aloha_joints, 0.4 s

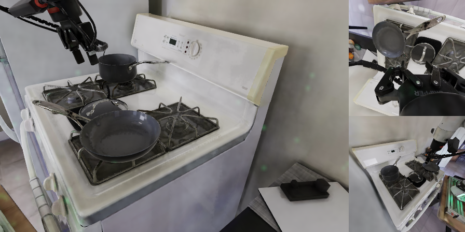R joints 0 -31 19 -148 -5 124 20, 396 93 221, 15 -21 -97, 2 98 -20, 74. Camera 76 -465 423, 68 52 -52, 63 -78 4
[0.007, -0.549, 0.326, -2.586, -0.092, 2.169, 0.346, 0.83]

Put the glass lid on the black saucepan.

[-0.025, -0.146, 0.325, -2.454, 0.031, 2.345, 0.451, 0.57]
